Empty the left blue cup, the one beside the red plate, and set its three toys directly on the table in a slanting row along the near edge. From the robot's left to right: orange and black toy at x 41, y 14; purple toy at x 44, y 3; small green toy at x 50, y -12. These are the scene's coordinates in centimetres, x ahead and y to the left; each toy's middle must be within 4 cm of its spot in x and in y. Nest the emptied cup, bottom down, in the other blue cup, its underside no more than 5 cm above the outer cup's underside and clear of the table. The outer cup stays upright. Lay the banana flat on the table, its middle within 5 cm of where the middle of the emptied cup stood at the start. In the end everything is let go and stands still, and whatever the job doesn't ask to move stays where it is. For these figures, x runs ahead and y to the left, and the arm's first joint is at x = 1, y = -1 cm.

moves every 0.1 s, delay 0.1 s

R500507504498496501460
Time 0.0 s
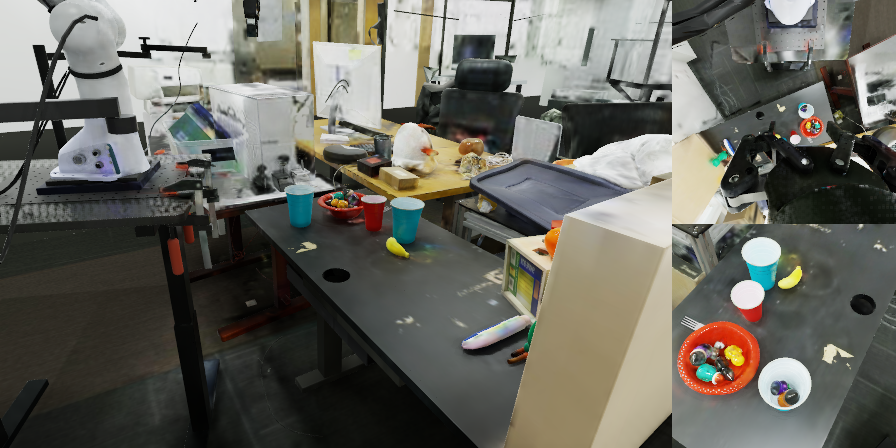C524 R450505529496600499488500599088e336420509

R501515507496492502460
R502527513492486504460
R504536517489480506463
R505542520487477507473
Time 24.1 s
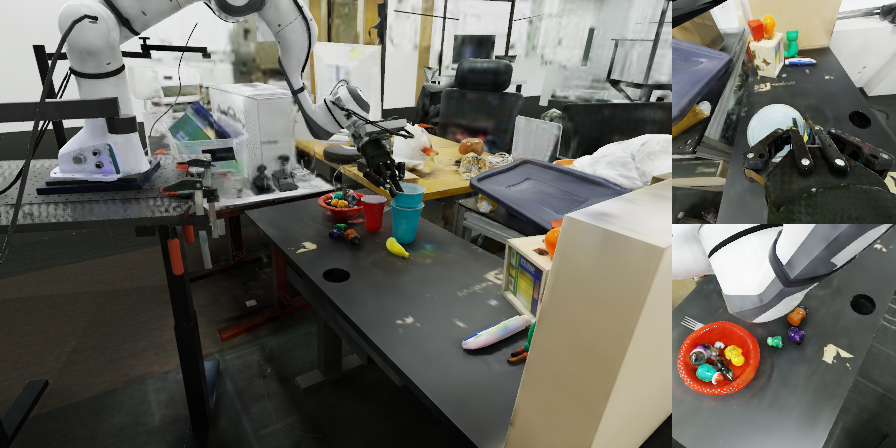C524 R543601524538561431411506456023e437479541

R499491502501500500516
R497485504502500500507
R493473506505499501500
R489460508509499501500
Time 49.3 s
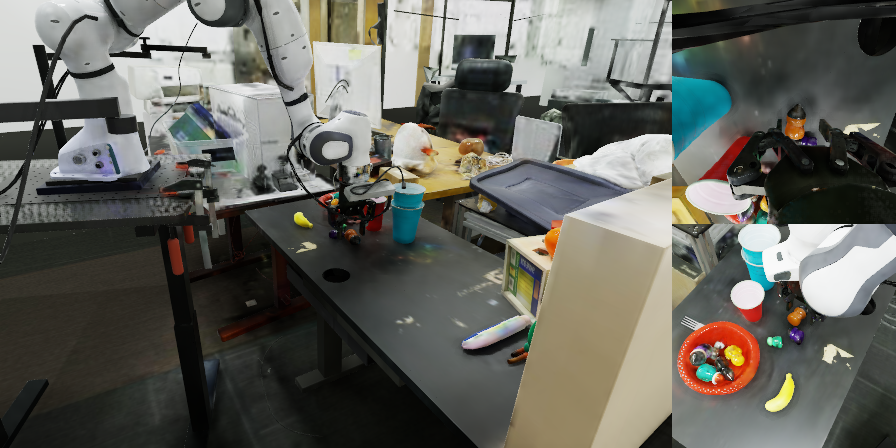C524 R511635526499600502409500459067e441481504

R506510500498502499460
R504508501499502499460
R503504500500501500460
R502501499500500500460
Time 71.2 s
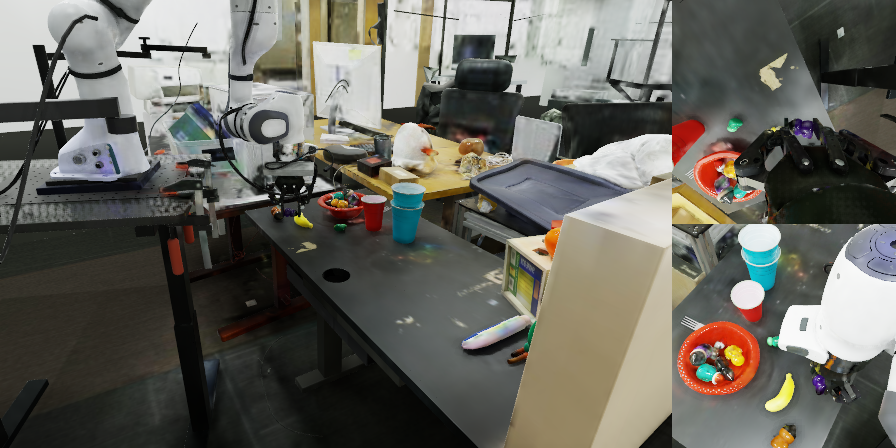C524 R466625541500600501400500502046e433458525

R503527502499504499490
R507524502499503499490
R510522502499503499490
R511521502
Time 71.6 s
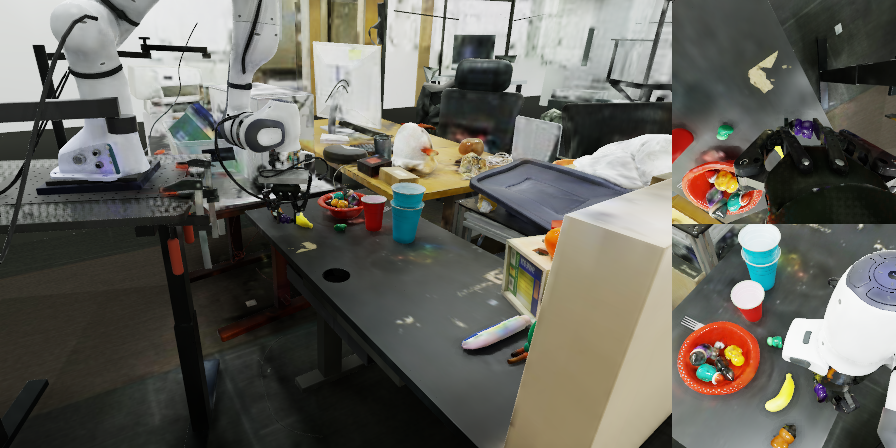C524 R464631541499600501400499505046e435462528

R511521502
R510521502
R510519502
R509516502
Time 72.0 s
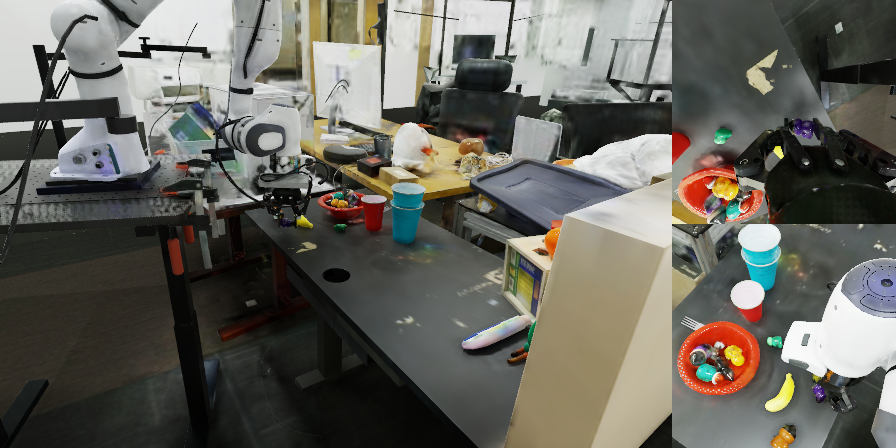C524 R464633541499600500400499506046e435465529

R509514502
R509512502
R509511502
R509510502
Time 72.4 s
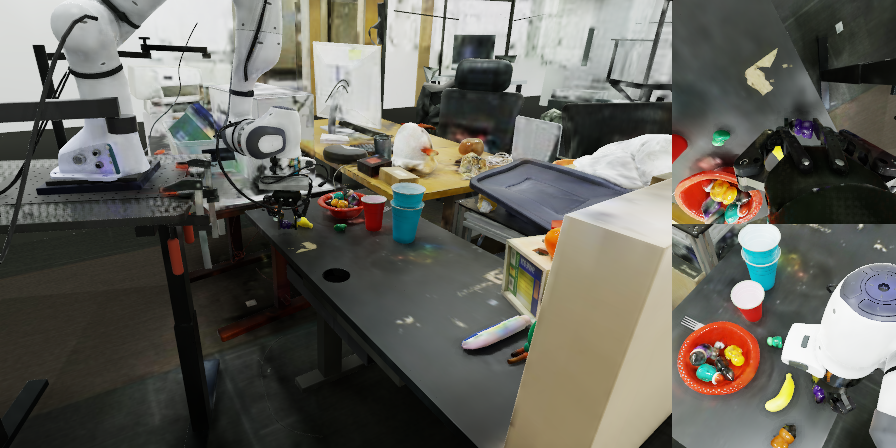C524 R464635541499600500400499506046e436466529

R508509502
R505507502
R503505500
R501502499
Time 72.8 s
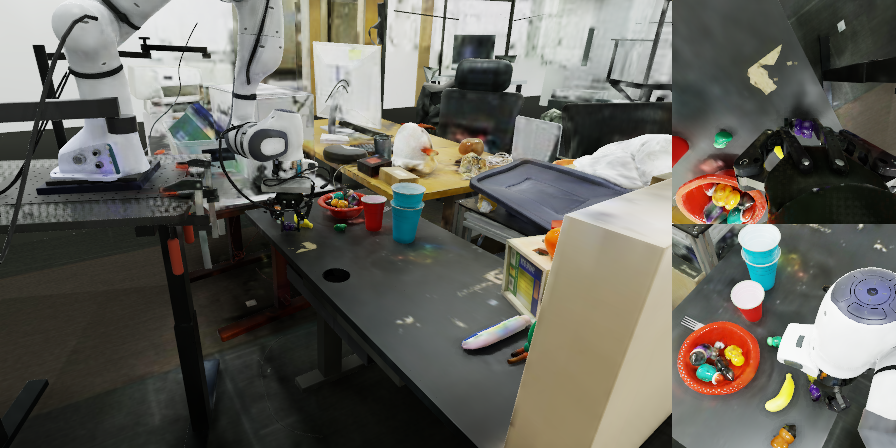C524 R466637542500600500400500507046e437468531

hold
R500498499
R499497500
R499497500
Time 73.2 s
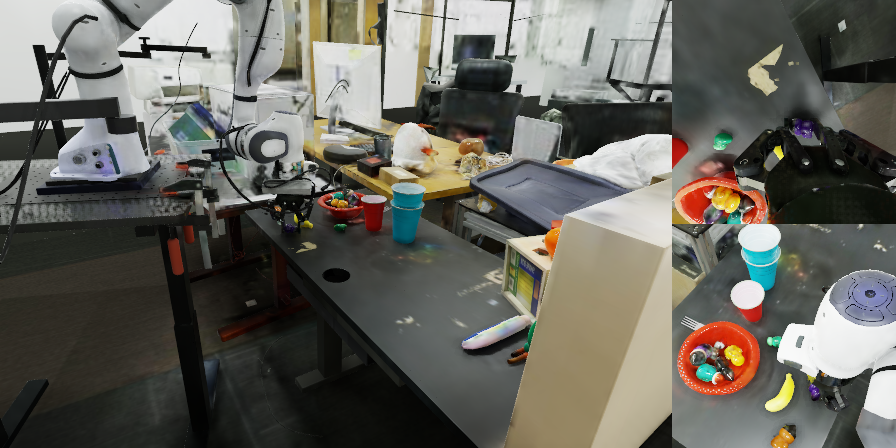C524 R467638542501600500400501507046e437469531

R499497500
R499497500
R499497500
R499497500
R499497500
R499497500
R499497500
R499498500
R498498500
R498499500
R498499500
hold
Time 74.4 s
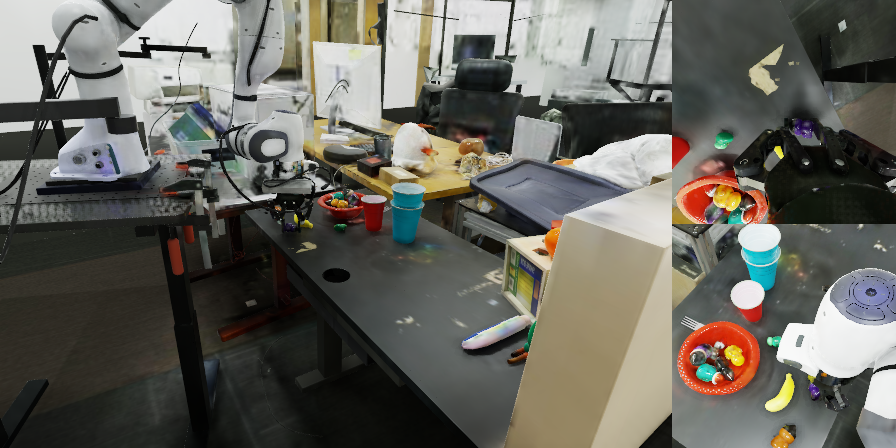C524 R467637542501600500400501507046e437469531

hold
hold
hold
R500500500501500500525
R500500500501501500525
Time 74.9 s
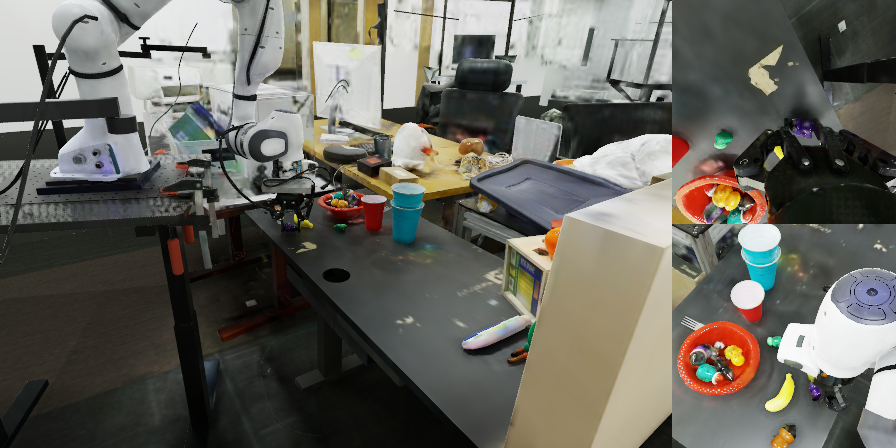C524 R467637542500600500400500507046e437469531

R500500500500501500525
R500499500500500500518
R499493501500500500508
R498487500
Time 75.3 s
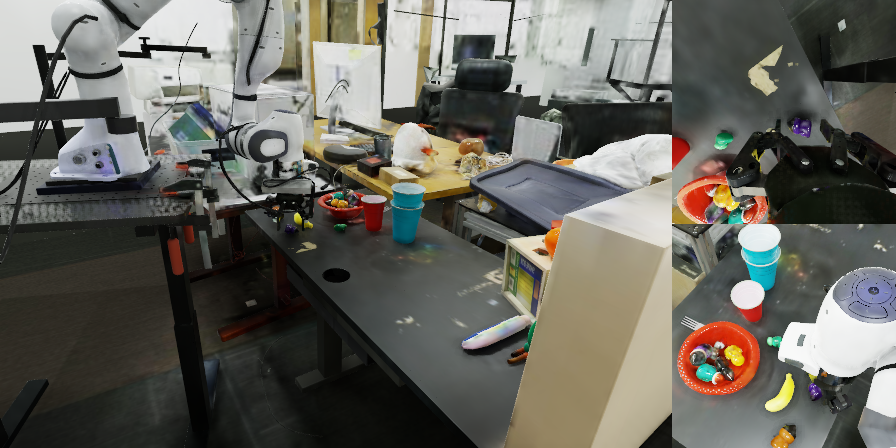C524 R467637542500600500400500507071e437468530

R498474500501501500500
R497464499
R504454498502503500500
R509448497502504500500
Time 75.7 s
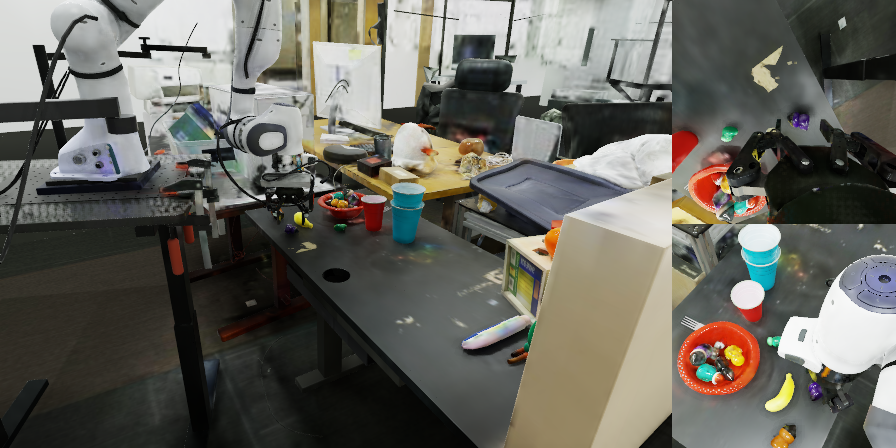C524 R467629543502600502400501509070e434462527

R528456499504507500500
R543466500506509500500
R557483501508511500500
R567498503509512500500
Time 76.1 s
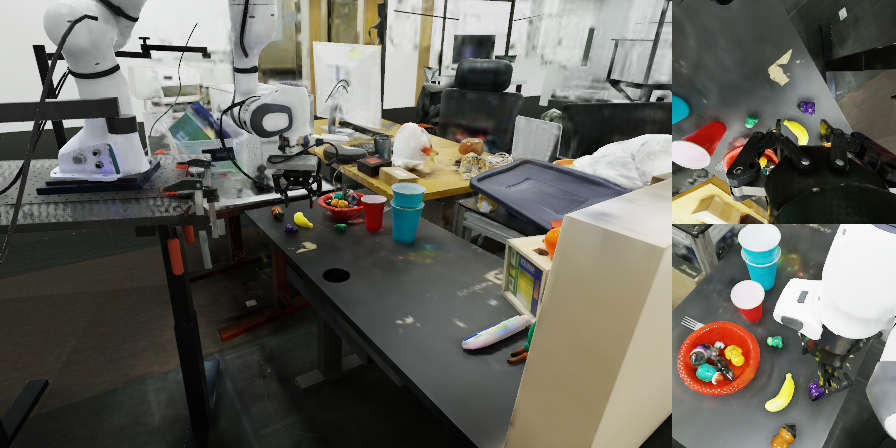C524 R475618543503600507401502515070e431454518

R570510505509512500500
R570520509509512500500
R556528512508511500500
R544533513507509500500
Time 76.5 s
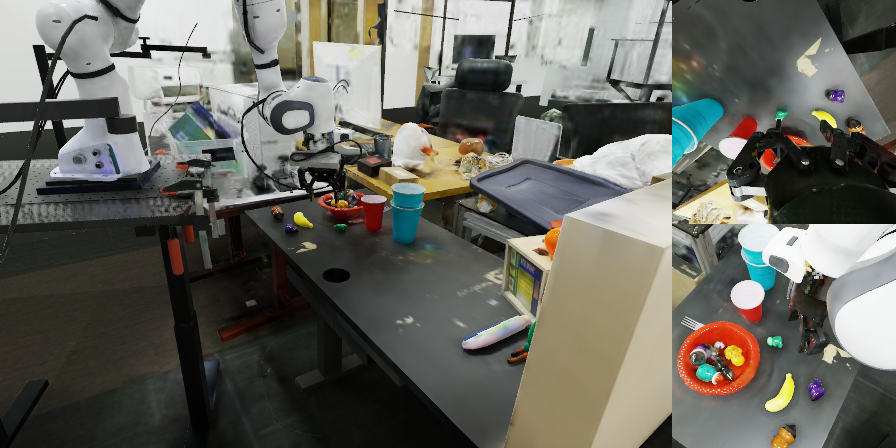C524 R494614543506599515404502527070e433457508

R527530511505506501500
R516524509503504501500
R509518506502502501500
R507513504
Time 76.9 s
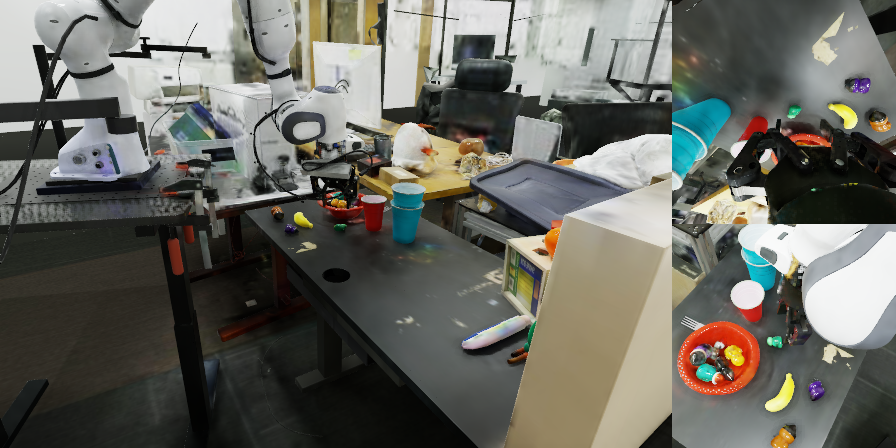C524 R501619545508598519405501532070e436465505

R506511503
R505511502
R503510502
R502509502
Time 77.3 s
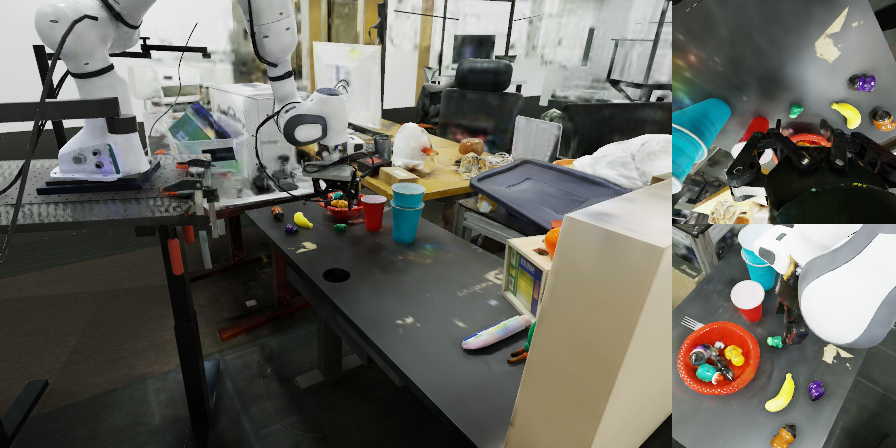C524 R503620545508598520405501533070e437466505

R501505501
hold
hold
R499498500
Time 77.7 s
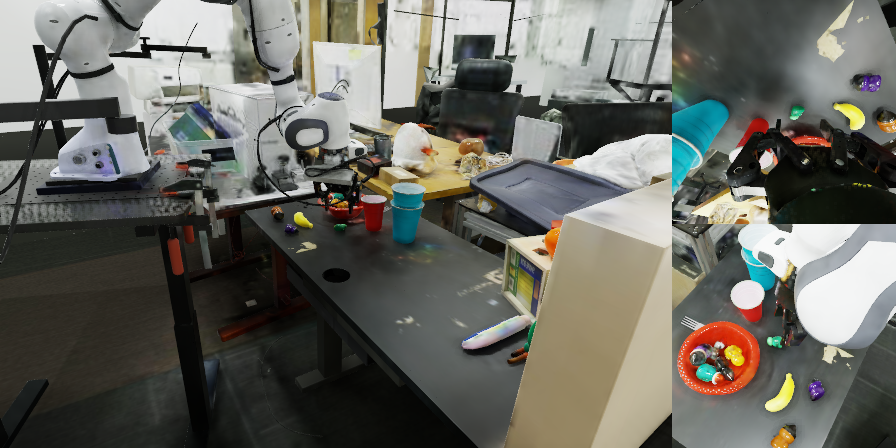C524 R503623546507598520406500533070e438469505

R499498500
R499498500
R499498499
R499498499
R499498499
R499498499
R499498499
R499498499
R499498499
R499498499
R498498499
R498499500
R498499500
R498500499
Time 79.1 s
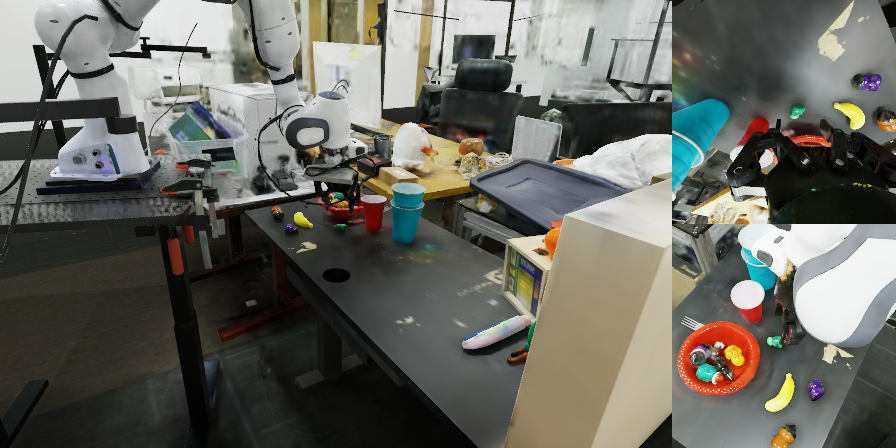C524 R503622546507598520406500533070e438468505

R498500499
R499500498
hold
hold
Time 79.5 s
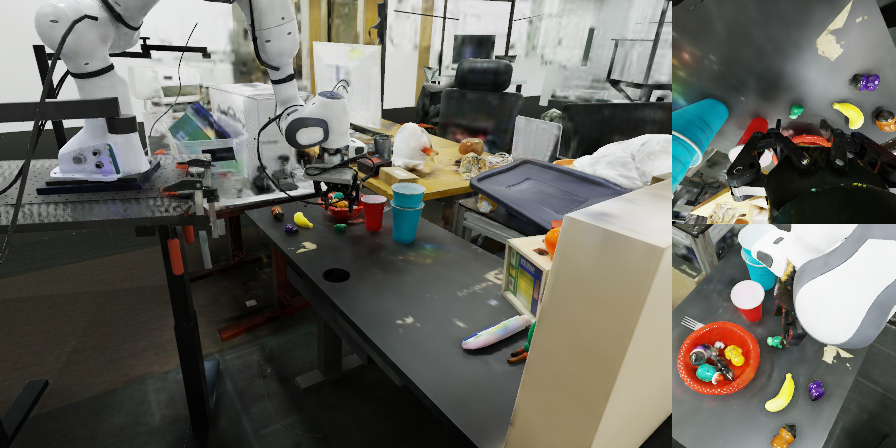C524 R503622546507598520405500533070e437468505

hold
hold
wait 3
R500502501500504500491
R499505501500507500491
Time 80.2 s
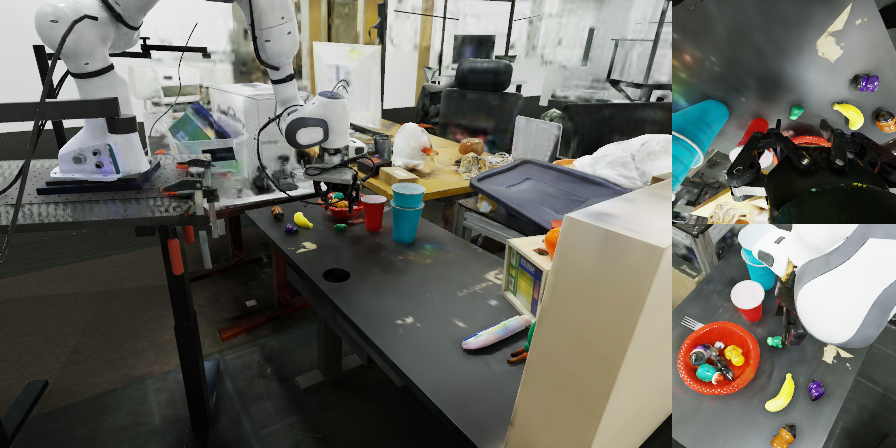C524 R503622546507598520406500533069e437468505

R499510502500514500494
R499514504500519499500
R500522507500520499500
R501527509501518499500
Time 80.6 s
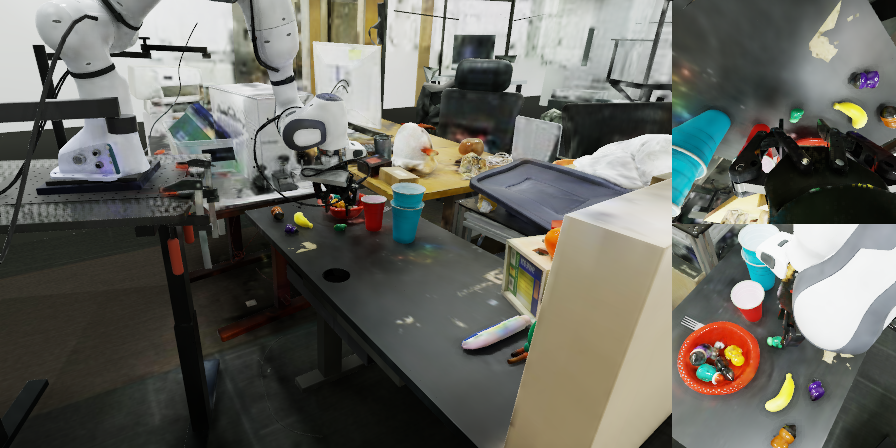C524 R502624545508598518410500543062e438469508

R503528509501514499500
R505528508501510498500
R509527506501506498500
R510525506502504498500
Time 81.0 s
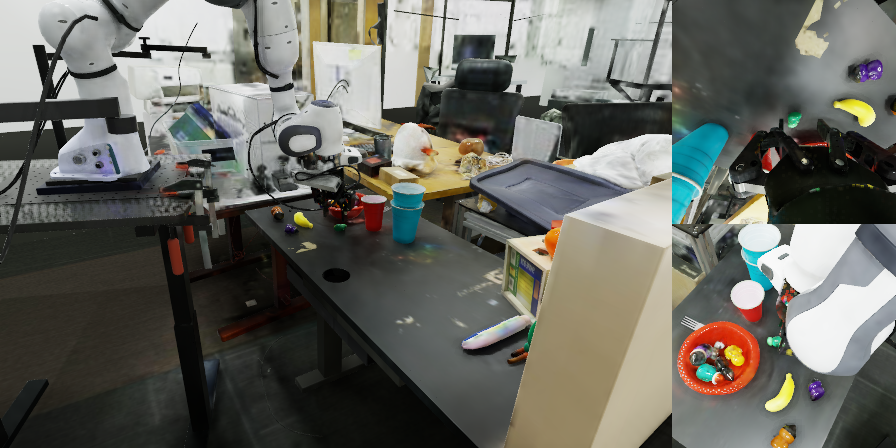C524 R500629546509598516415499553062e439471513

R511524506502504498500
R511522506502503498500
R510521506502503498500
R510521506501503498500
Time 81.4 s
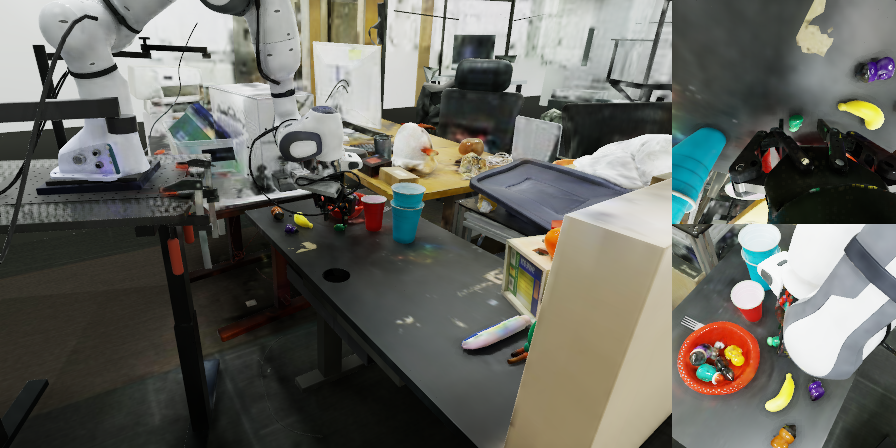C524 R501633547510598516416499554062e440475514

R509521507501503498500
R508518506501503498500
R508516506502503498500
R508513505502503498500
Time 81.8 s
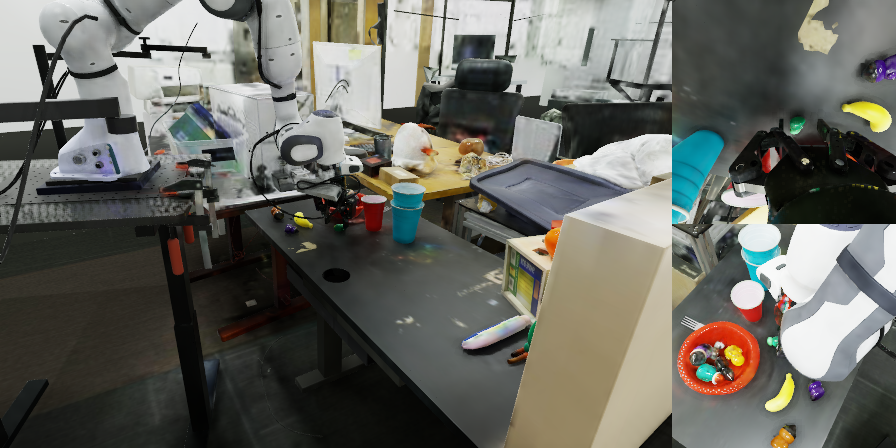C524 R501635547510598516416499554062e441477514

R508512505502502498500
R507511505502502498500
R506511505502502498500
R505510504501502498460
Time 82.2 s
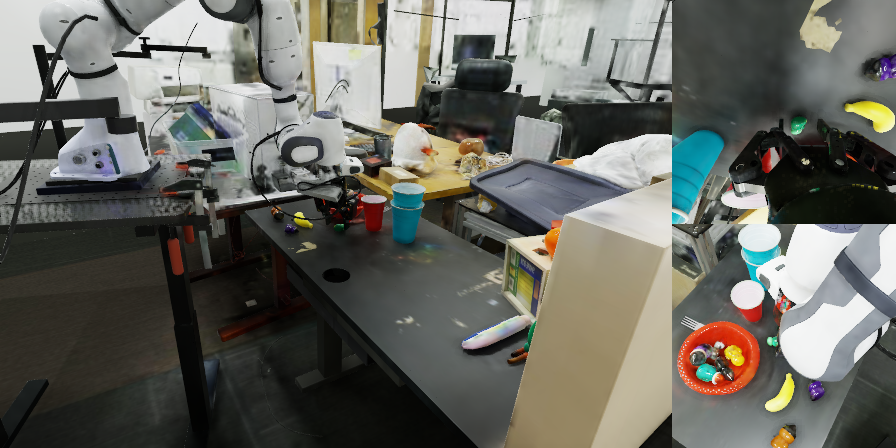C524 R502636547510598516416500555062e441478514

R503508504501502499460
R502504503501501499460
R502501502500500500460
R501498502500500500462
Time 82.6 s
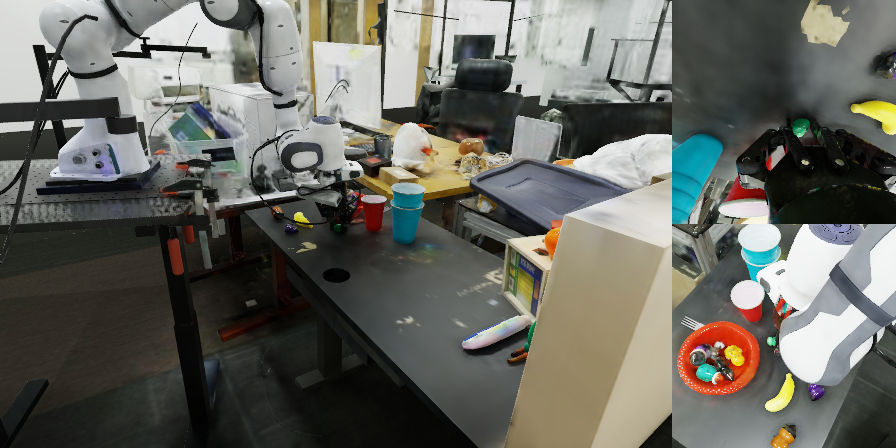C524 R503638548512598517418500557034e442481514

R499499500500499500471
R498499500500499501473
R498499500500499501473
R498499500500499501473
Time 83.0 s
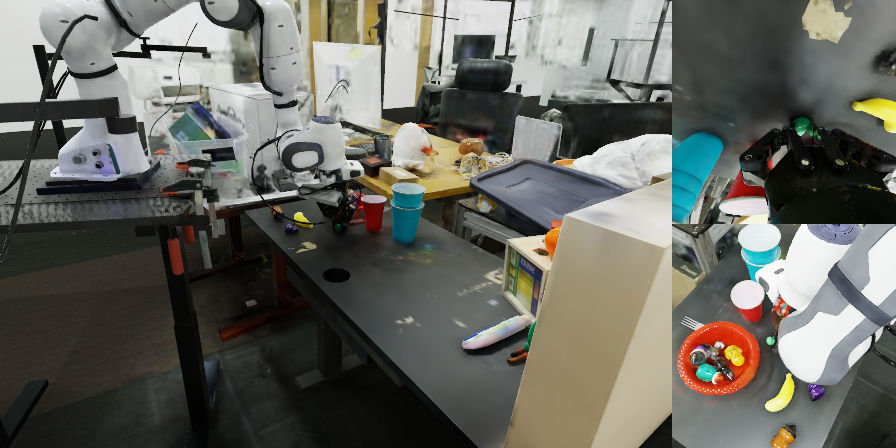C524 R504638548512598517418501557028e442481514

R498499499
R498499499
R498499499
R498499499
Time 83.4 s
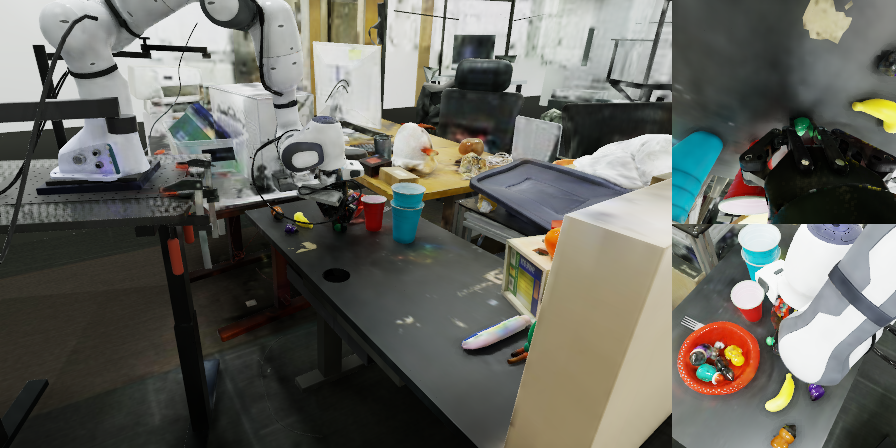C524 R504638549512598517417500556028e442481514

R498499499
hold
hold
hold
hold
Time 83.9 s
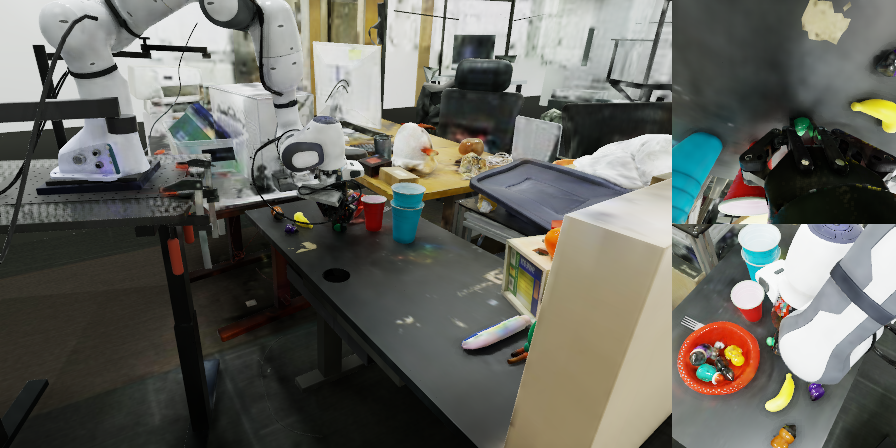C524 R503638549512598518417500556028e442481514

R498493498
R497486497
R494473494
R491461491
R485452483
R481447476
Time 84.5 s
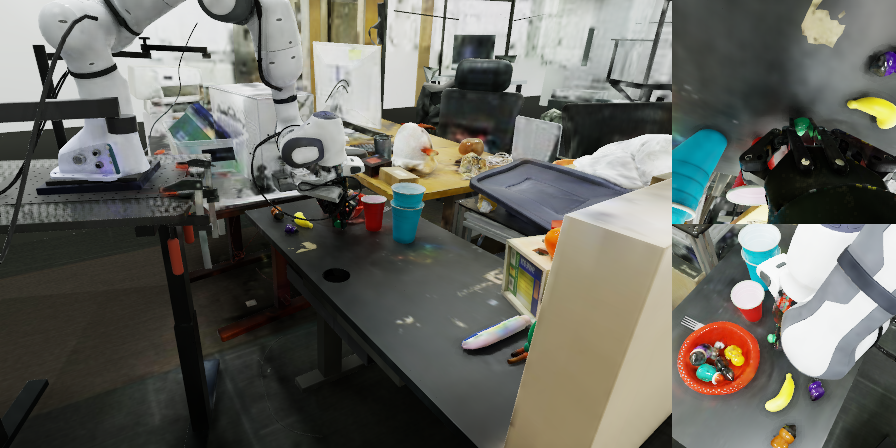C524 R504634547512598518417500556028e441477512

R477454466
R475462459
R476472461
R477482459
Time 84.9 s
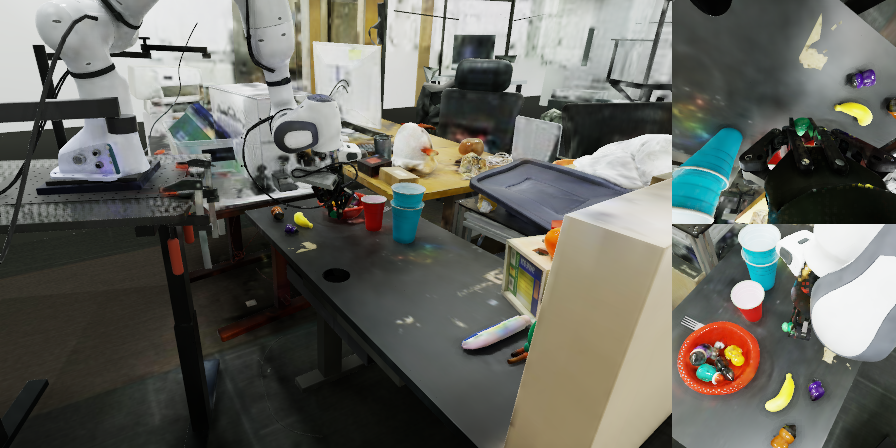C524 R500623538512598517418500558028e437466506

R478488459
R481492459
R483499459
R485504460
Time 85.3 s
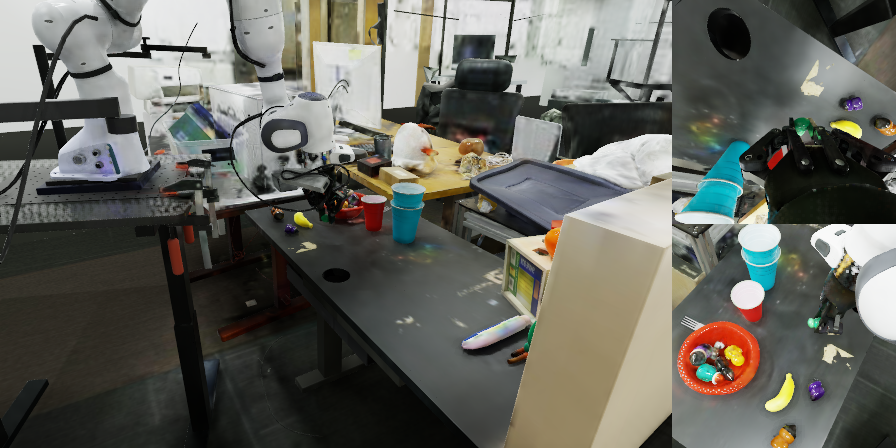C524 R493621522510598517418498557028e433462496

R488506467500498497490
R492515475500498497490
R496522483501498496490
R499526488501499496490
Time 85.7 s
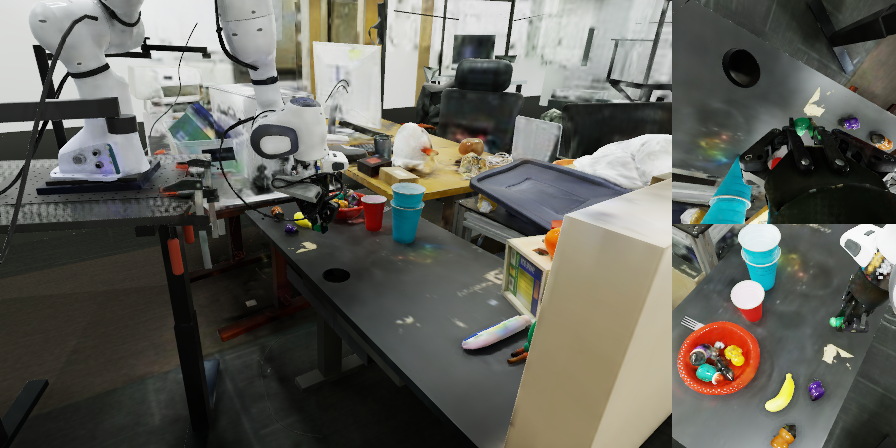C524 R489623513509598517418497557028e431463490

R502528492500499496490
R506527493500499496490
R509523495499498495490
R510520496499498495490
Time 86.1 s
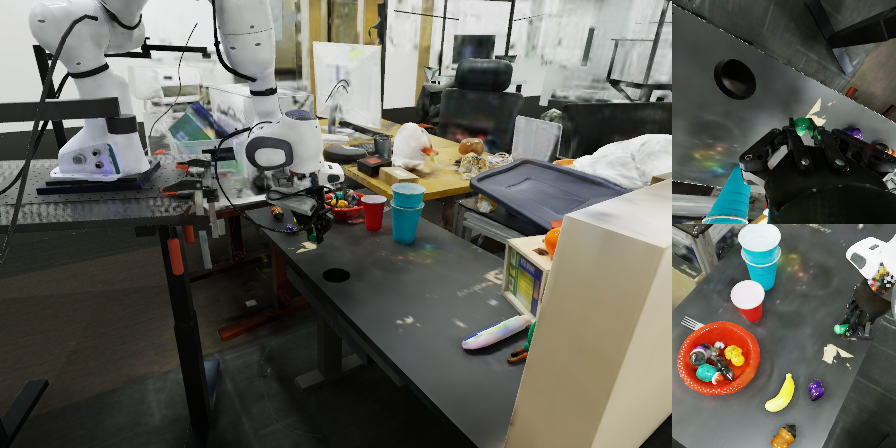C524 R487630511508598518418496558028e433468487

R510517496499498495490
R509513497499498496490
R509512497499498496490
R509512497499498496490
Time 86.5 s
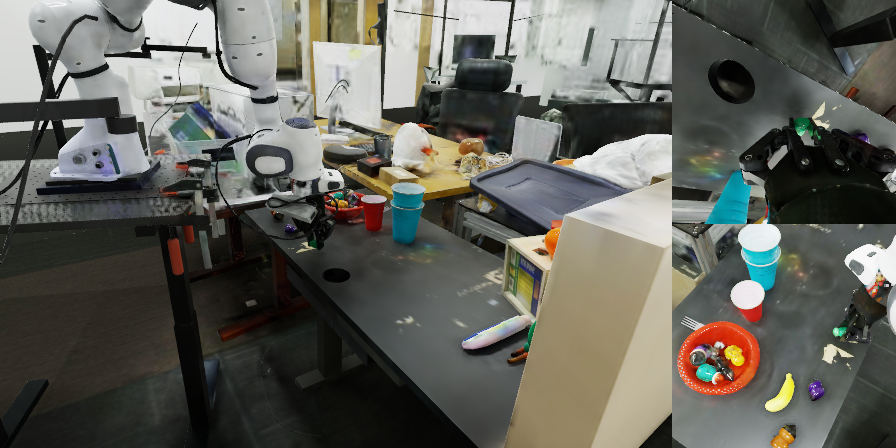C524 R487634511508598518418496557028e434472486

R508513497499498496490
R508513497499498496490
R508510497498498496490
R508508497498498495490
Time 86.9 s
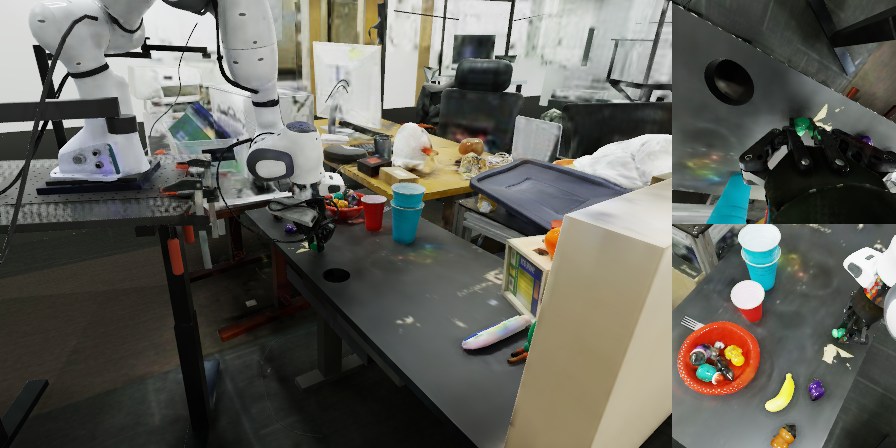C524 R487636511508598519418496557028e434474486

R508506497498498495490
R508505498498498496490
R507504498499498496490
R507504498499499496490
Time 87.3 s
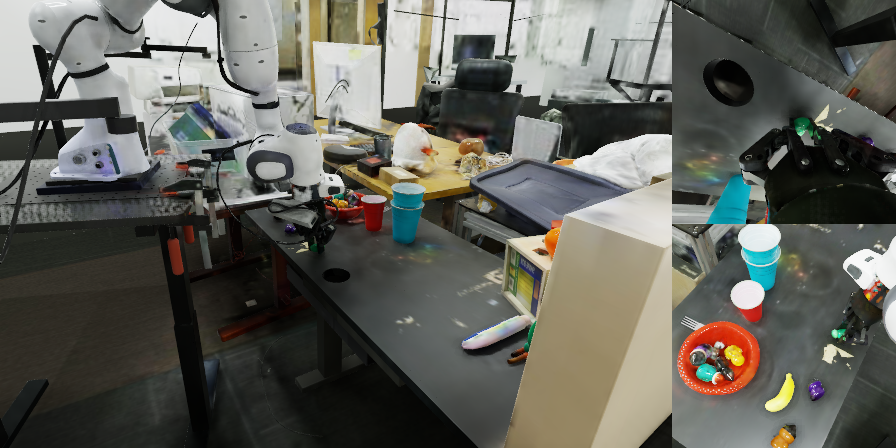C524 R487637511509598518418497557028e435475486

R506504498499499497490
R504503499
R502502500
hold
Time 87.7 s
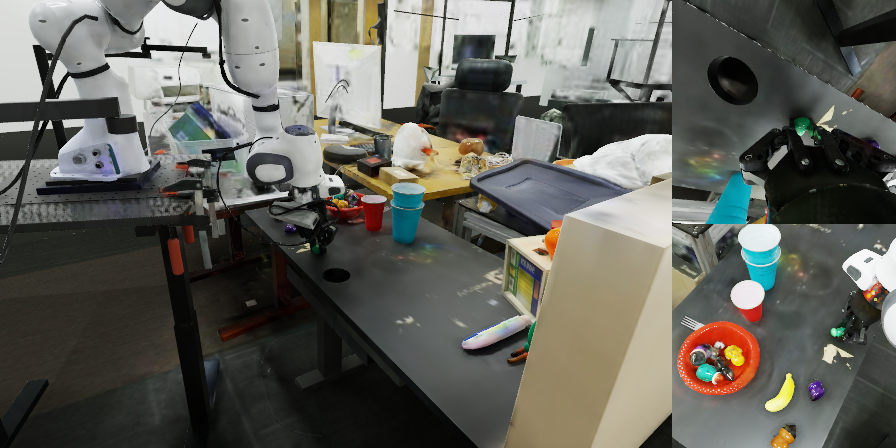C524 R489638510512598517417500556028e435476487

hold
hold
hold
R500499499500501500525
R500498499500501500525
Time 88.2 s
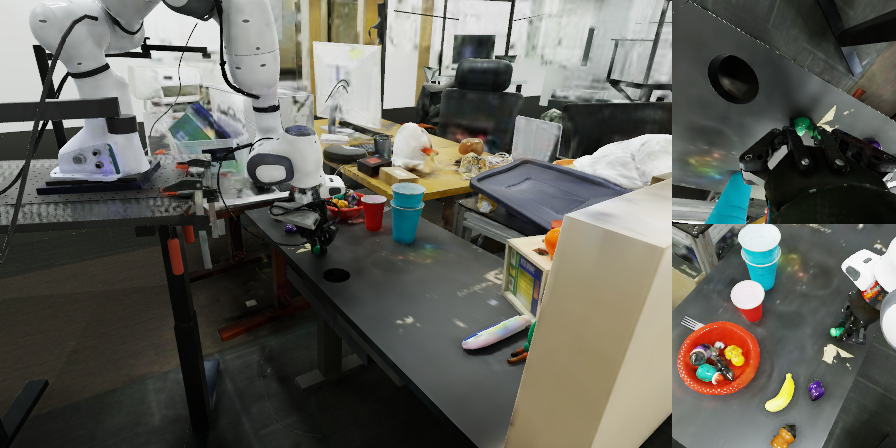C524 R489638510512598517417500556028e436476487

R499498499500500500525
R499498500500500500517
R499489500500500500508
R499480500
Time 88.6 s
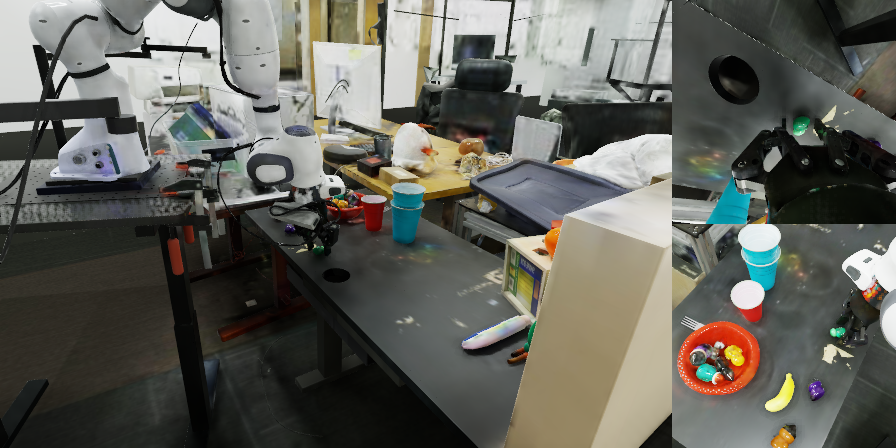C524 R489638510512598517417500556053e435476487

R499461500
R497444501
R494432502
R489427502
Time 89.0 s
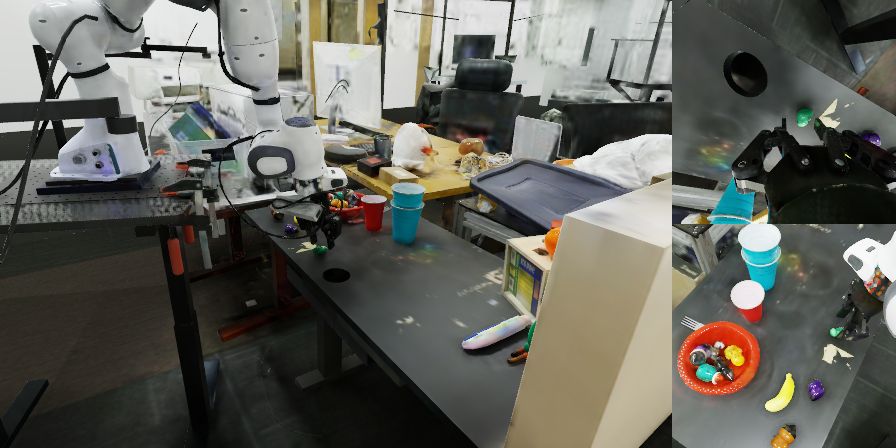C524 R492630510515597517417503556053e434470488

R485435501500500504500
R483446500500500504500
R483464501500500504500
R484479501501500504500
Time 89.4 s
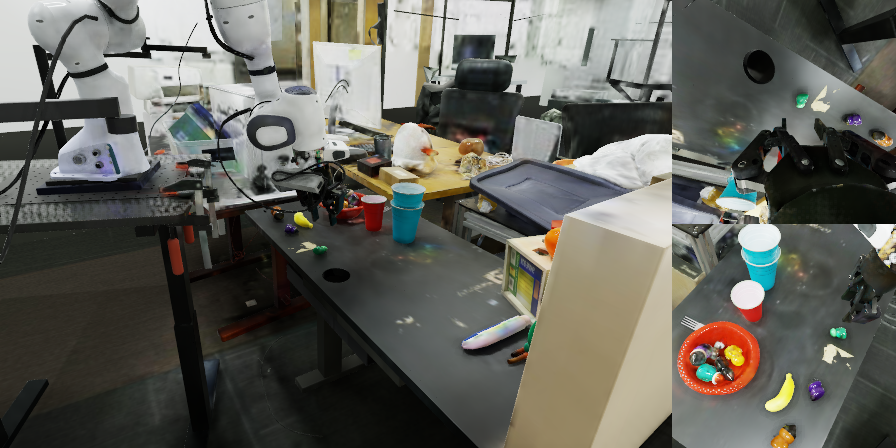C524 R493614510515597517417503556053e427457488

R486489502501500504500
R488493502501501503500
R490494502
R491493502
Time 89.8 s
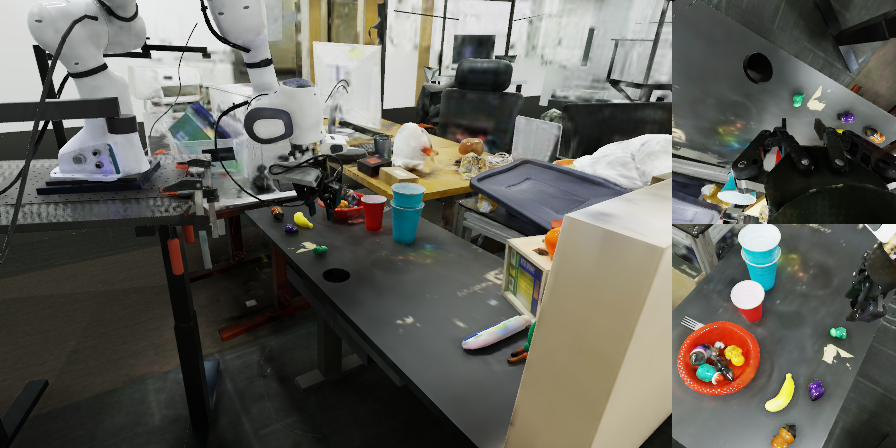C524 R491612510514598517417502556053e425454487

R493493501
R495494500
R498495499
R499498500
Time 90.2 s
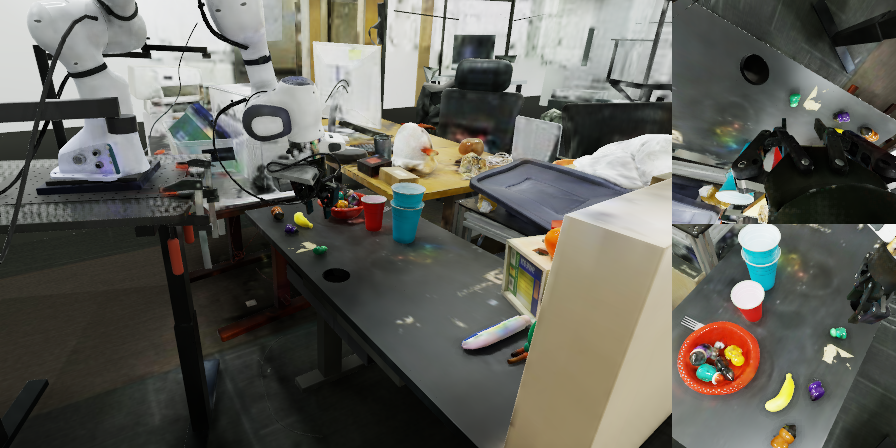C524 R489610510512598517417500556053e424452487

hold
hold
R501502501
R501502500
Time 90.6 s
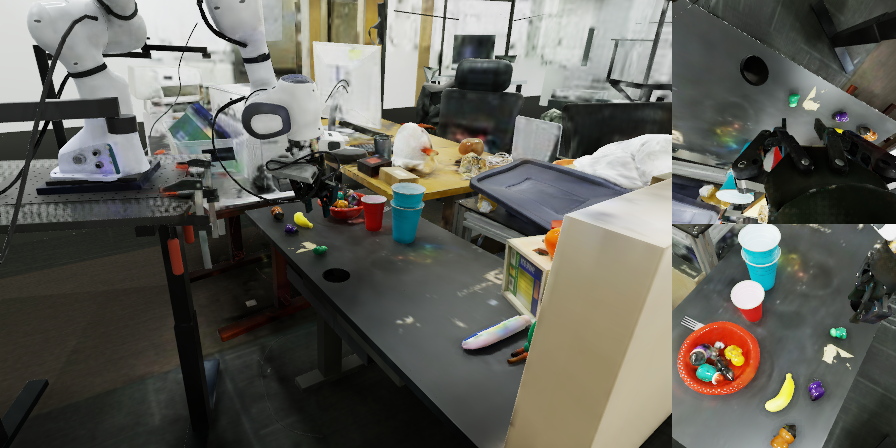C524 R489610510512598517417500556053e424452487

R502502500
R502502500
R502502500
R502502500
R502502500
R502502500
R502502500
R502502500
R502502500
R502502500
R501502500
R501502500
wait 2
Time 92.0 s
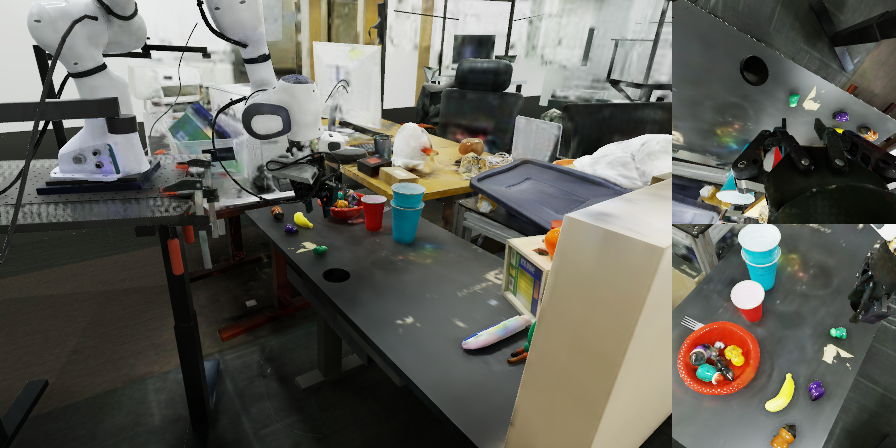C524 R489610510512598517418500557053e424452487

hold
hold
hold
hold
